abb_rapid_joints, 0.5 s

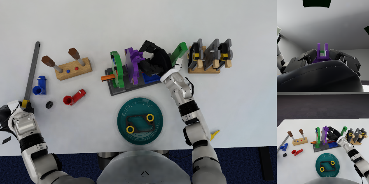R joints -33 -16 25 31 63 7 16, 367 -3 187, -13 74 66, 98 18 0, 26, tips -12 65 124, -13 100 122, -48 41 56. L joints -8 44 11 32 -15 51 30, 252 451 12, 60 -5 -80, 9 100 1, 20, tips 7 63 123, 9 91 130, 47 35 55. Camera 155 15 692, 20 -1 -98, -3 -100 1
T_ROB_R: MoveAbsJ [-33.3,-16.0,25.0,31.3,62.6,7.0,16.3], vmax, fine, tool0;
T_ROB_R: g_MoveTo 26.3;
T_ROB_R: Set_thumb [-12.2,64.9,124.4];
T_ROB_R: Set_index [-13.1,99.6,122.3];
T_ROB_R: Set_middle [-48.2,40.9,55.8];
T_ROB_L: MoveAbsJ [-8.3,44.1,10.8,31.9,-15.3,50.7,30.1], vmax, fine, tool0;
T_ROB_L: g_MoveTo 20.0;
T_ROB_L: Set_thumb [7.5,63.1,122.7];
T_ROB_L: Set_index [9.2,91.4,129.7];
T_ROB_L: Set_middle [47.0,35.1,55.0];

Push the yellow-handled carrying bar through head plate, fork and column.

T_ROB_R: g_MoveTo 1.8;
T_ROB_R: Set_thumb [-12.2,65.0,124.3];
T_ROB_R: Set_index [-13.2,99.9,122.4];
T_ROB_L: MoveAbsJ [-8.4,44.0,10.7,31.9,-15.2,50.9,30.0], vmax, fine, tool0;
T_ROB_L: g_MoveTo 1.4;
T_ROB_L: Set_thumb [7.0,64.8,122.3];
T_ROB_L: Set_index [8.8,89.7,129.1];
